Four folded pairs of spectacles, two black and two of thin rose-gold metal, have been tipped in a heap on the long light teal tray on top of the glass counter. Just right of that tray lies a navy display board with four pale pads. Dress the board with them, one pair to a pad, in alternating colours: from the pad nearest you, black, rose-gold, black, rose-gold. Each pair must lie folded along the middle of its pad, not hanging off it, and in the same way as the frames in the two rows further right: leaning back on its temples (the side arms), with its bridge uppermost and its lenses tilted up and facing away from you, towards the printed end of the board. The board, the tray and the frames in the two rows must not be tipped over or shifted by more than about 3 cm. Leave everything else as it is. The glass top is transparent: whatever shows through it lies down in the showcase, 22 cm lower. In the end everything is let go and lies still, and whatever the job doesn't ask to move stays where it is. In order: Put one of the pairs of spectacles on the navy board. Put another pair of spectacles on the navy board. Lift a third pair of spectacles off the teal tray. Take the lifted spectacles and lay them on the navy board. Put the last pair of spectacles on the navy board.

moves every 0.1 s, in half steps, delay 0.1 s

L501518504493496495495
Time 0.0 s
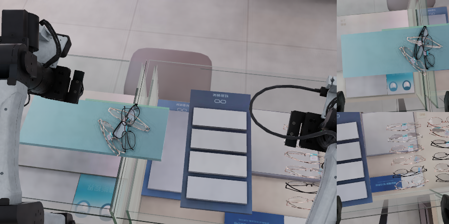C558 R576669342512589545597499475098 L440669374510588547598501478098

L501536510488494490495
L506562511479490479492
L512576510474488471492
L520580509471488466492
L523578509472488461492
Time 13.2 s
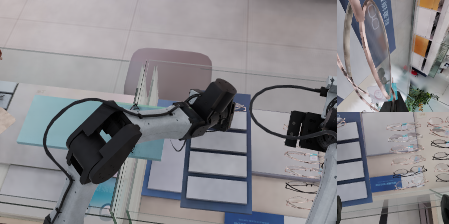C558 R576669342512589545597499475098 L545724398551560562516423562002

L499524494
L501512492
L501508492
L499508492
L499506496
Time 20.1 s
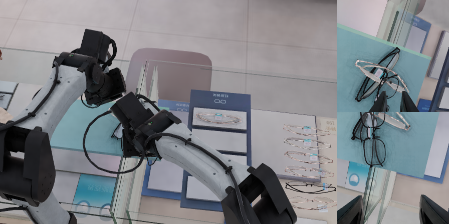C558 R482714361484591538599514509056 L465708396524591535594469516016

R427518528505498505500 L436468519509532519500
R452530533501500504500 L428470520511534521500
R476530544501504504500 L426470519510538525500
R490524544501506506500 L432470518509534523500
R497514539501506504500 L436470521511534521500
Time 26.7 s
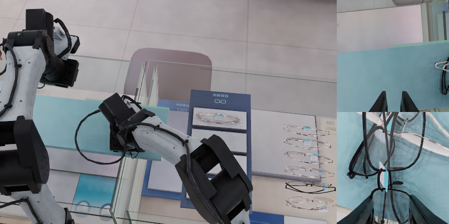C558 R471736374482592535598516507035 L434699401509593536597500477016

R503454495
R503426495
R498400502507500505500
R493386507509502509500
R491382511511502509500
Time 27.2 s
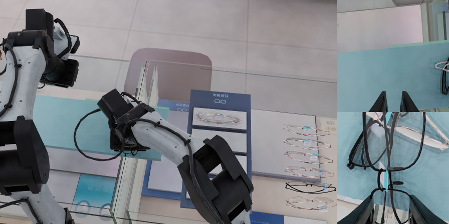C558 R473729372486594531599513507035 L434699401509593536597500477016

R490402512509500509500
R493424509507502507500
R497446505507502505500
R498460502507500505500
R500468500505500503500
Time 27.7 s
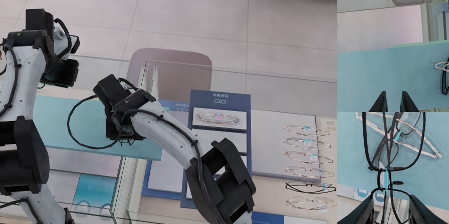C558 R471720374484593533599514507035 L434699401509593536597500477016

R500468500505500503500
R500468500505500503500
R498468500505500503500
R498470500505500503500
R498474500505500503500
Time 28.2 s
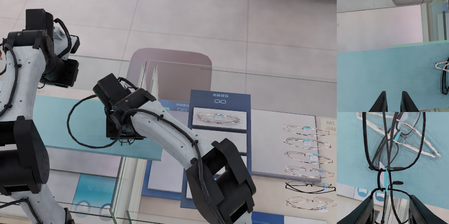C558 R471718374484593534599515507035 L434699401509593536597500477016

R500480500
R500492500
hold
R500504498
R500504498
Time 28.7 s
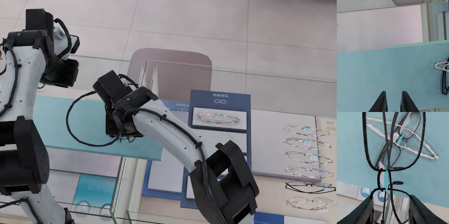C558 R471716374483592535598516507035 L434699401509593536597500477016

R500504500
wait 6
R502504500
R508506499499498496500
R516510500497494494500
R528516500496488488500
R542520500494484485500
R552526497491478481500
R560532494487472480500
R565536489485466478500
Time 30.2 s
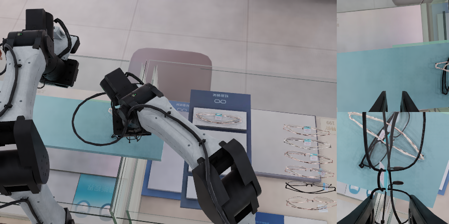C558 R478717375488594531598507516035 L434699401509593536597500477016

R570540482481462476500
R575544475477458477500
R579546471475454477500
R580544466471450480500
R582542462469448482500
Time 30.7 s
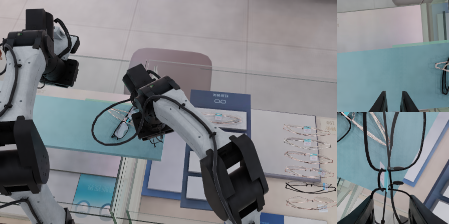C558 R494722373497599517593496537035 L434699401509593536597500477016

R579540459468446486500
R580538454464444489500
R578534449463442493500
R575532447463442497500
R571532442462442501500
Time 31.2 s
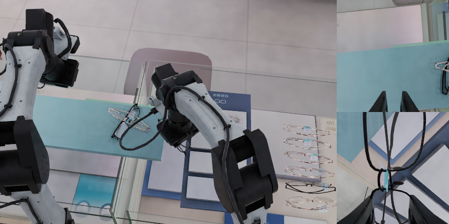C558 R511725367505600498577498564035 L434699401509593536597500477016

R568526440461442508500
R562520439459444512500
R558516437462446517500
R552516436463448521500
R547512435463450523500
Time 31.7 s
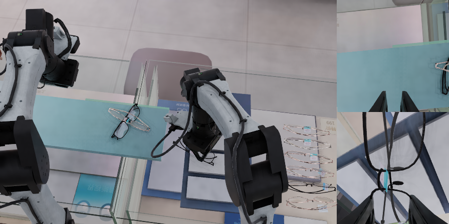C558 R526727358505597476553518583035 L434699401509593536597500477016

R542508438465452527500
R534506441468456529500
R530504441470460531500
R524502444472464530500
R521502447474470530500
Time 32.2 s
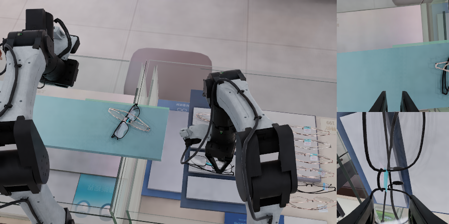C558 R535726350501591460527539588035 L434699401509593536597500477016

R515500451476474530500
R512502454478478527500
R507502461481482523500
R503504463485486520500
R500506470486492516500
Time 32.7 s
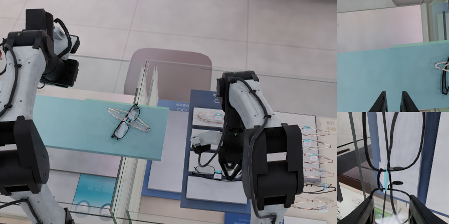C558 R539724345497587452510548587035 L434699401509593536597500477016

R496506472488496512500
R495506477489500510500
R493506477489502508500
R495506477489502508500
R495508477491502505500
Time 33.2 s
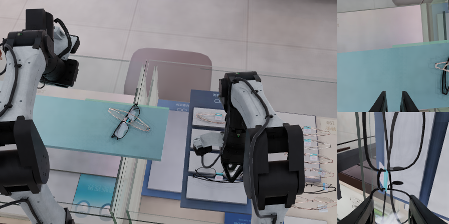C558 R539724344496586450506550586035 L434699401509593536597500477016

R495506482493502505500
R497504490
R497502496
hold
hold
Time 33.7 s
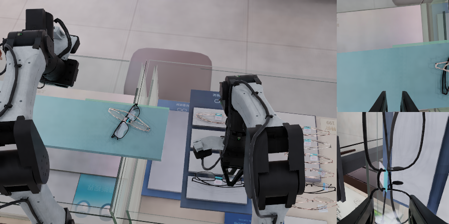C558 R538725342493584447505553584035 L434699401509593536597500477016

hold
hold
R500506498
R499512494
R499524494
R497528494
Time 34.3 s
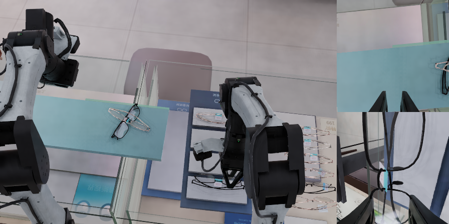C558 R538727340493584446506554584035 L434699401509593536597500477016

R497524496
R498520498
R496518503
R496518503
R496520503
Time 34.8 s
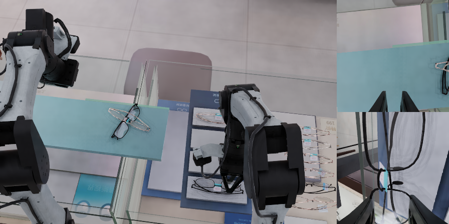C558 R538731340493585447505553584035 L434699401509593536597500477016

R498516500
R498516500
R496520501
R496516503
R498514500
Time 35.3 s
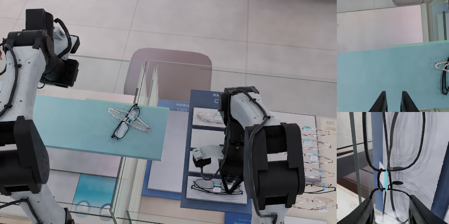C558 R538733340493585448505552585035 L434699401509593536597500477016

R498512500
R498512500
R498512500
R498512500
R498510498
R498508498
R498504500
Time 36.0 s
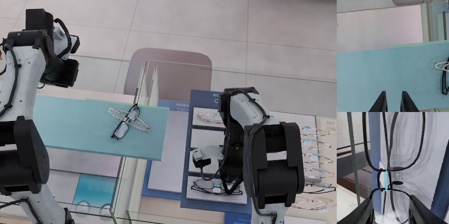C558 R538734340493585447505553585035 L434699401509593536597500477016

R500502500
hold
hold
hold
R500500500500500500514 L510502499500510500500
R500500500500500500513 L518504497500518498500
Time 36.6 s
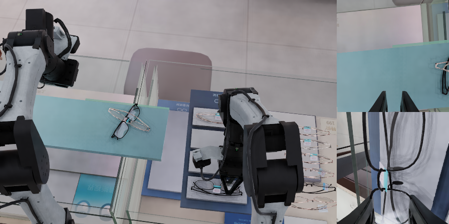C558 R538735340493584447505553584041 L434699401509593536597500477016

R501488510502500500507 L528506496498534502500
R505476518504502501500 L536510495498546502500
R506460527506502501500 L543514492497556505500
R507450537510500501500 L548516493497562505500
R507440537516500502500 L548520493497564505500
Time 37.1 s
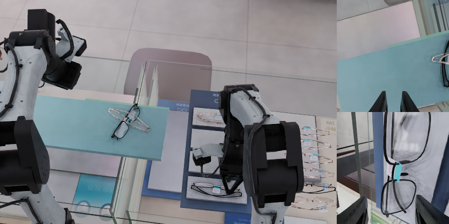C558 R538730342493585447506553584048 L437699400513593534590503456016

R504434532521500503500 L548524495495564505500
R503434520525498503500 L546530494493564505500
R500432516529498504500 L546530496493564505500
R500444512525498503500 L544528494495564505500
R501460510517498504500 L544528494495564505500
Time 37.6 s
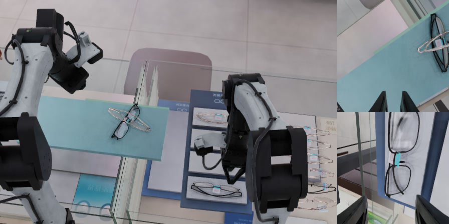C558 R539722344492589455506545589048 L443701399519594527569507428016

R501472508510498503500 L544528494495564505500
R501474508510498503500 L544530494495564505500
R501476508510498503500 L544530494495564505500
R501474508510498503500 L543528492493564505500
R501476508508498503500 L541528492493564505500
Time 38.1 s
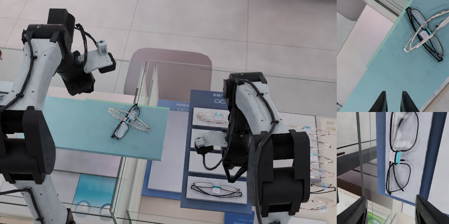C558 R539721344492590457506544590048 L449703398521596518538509408016

R501484508506498501500 L540530494495564505500
R501494504 L537530493495562505500
L537530491493562505500
L537530491493562507500
L535532493493562507500
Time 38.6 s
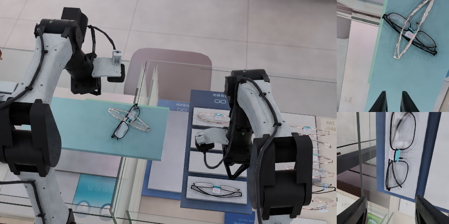C558 R539719345491591459505541591048 L454705397522597510503510401016

L535532491493562507500
L533532491493562509500
L531532492493562509500
L531534490493562509500
L523544491491550507500
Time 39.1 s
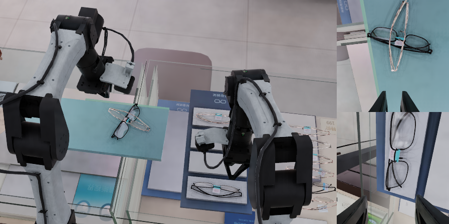C558 R539719345491591459505541591048 L460707396519598502468508406016

L517550492491536507500
L511550492491526505500
L509548491490520503500
L507552489488514504500
L504556485486508504500
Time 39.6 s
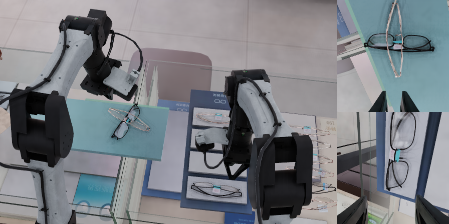C558 R539719345491591459505541591048 L462710397517599501454509411016

L504558483484506504500
L504558483484506502500
L504556483484506502500
L504550483486504502500
L504544483486504502500
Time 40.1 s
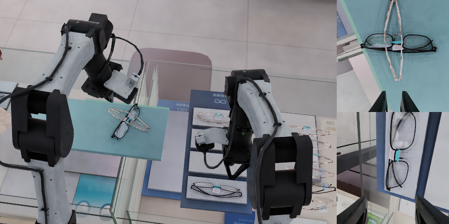C558 R539719345491591459505541591048 L462713397517599500454508412016

L504540483486504502500
L504538483486504502500
L504538483486504502500
L504538483486504502500
L504532485488504502500
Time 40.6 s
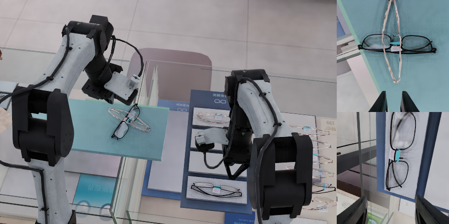C558 R539719345491591459505541591048 L461716396516599498454505411016

L505518491492504501500
L505506495
hold
hold
hold
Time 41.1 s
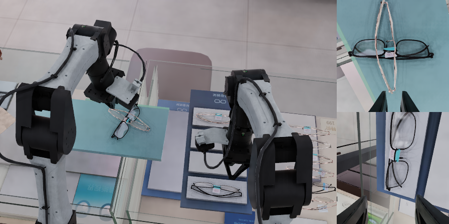C558 R539719345492591459505541591048 L462718395515599494452502412016

hold
L502508500
L506516497
L509530493
L509536491496500499500
L509532491
L507530493
L507526495
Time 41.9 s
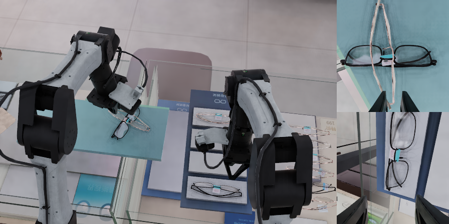C558 R539719345492591459505541591048 L464724394515599493451502413016

L507522495
L505520495496496499500
L505518495496496499500
L506518497
L505518495
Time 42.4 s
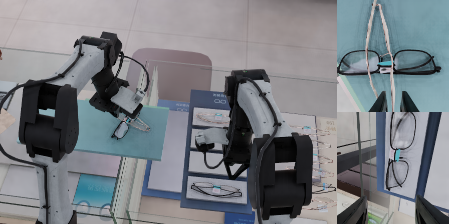C558 R539719345492591459505541591048 L464728394515599492450501413016

L505514495498496498500
L503510495498494498500
L504504497498494498500
L504504497498494498500
L504504497
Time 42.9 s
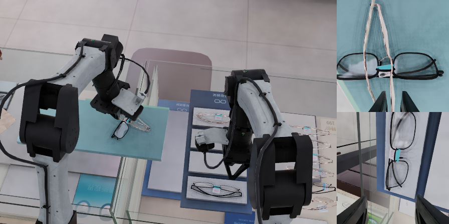C558 R539719345492591459505541591048 L464729394515599492450500413016

L504502497
L504502497
hold
hold
hold
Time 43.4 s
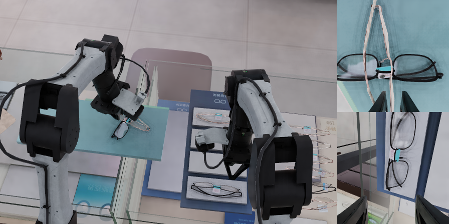C558 R539719345492591459505541591048 L465730393515598491452500412016

hold
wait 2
L500500500500502500495
L500500502500502500495
L500500502500502500494
L500500502500500500495
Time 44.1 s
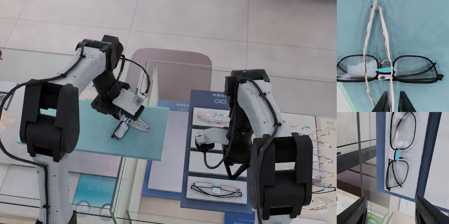C558 R539719345492591459505541591048 L465730393516598491453499412009

L500498502502500500495
L500496502502500500495
hold
hold
hold
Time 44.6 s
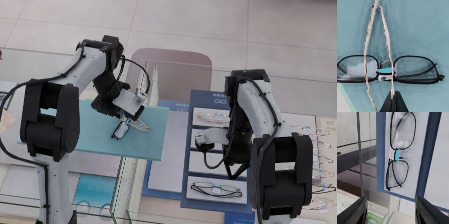C558 R539719345492591459505541591048 L465730393516598491453499412002

hold
L501456504506500497506
L501416506508500497500
L501410508508500497500
L502418514510500497500
L501444508508500497500
L501460508508500499500
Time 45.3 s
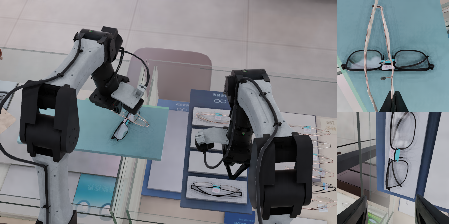C558 R539719345492591459505541591048 L465722393515598489453498412002

L501468508508500499500
L499470508508500499500
L499472508508500499500
L499472508506500499500
L499476506506500499500
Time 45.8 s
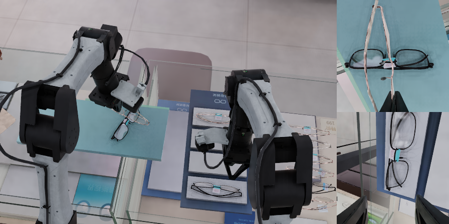C558 R539719345492591459505541591048 L465720393516598490453498412002

L499482504
L498488502
L498494502
hold
hold
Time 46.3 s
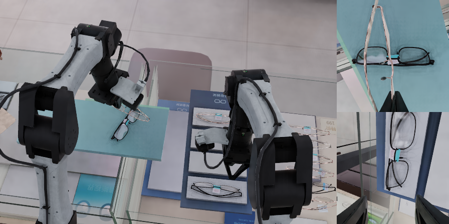C558 R539719345492591459505541591048 L465718394516598492453501412002

hold
R501500506507502503495 L506500499496494499500
R502500512513502508495 L514500500493486495500
R501492520526504514492 L529494502489470491500
R499484522535506521492 L540490500482458488500
R497478519538504527492 L551488501478452487500
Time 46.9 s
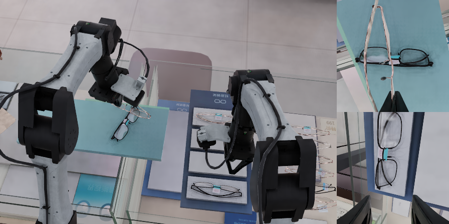C558 R540718350487595473506528596037 L467714394519598492461500408002

R493478519538502529492 L555496500474448486500
R490482518537502531492 L555504500469446484500
R488484518537502531492 L556504498467446484500
R488484518537502531492 L556502498467446482500
R486482518537500531495 L558500498465446483500
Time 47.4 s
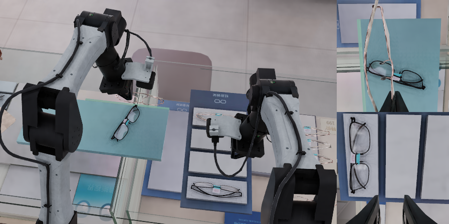C558 R541712357473596505509498600021 L476707394531594490490493401002

R486480518537500531500 L556498498463446483500
R486480518537500533500 L559500500461448483500
R484482518537500533500 L559500500461448483500
R484482516537498533500 L559500500459450484500
R482482515537498533500 L556498498457450484500
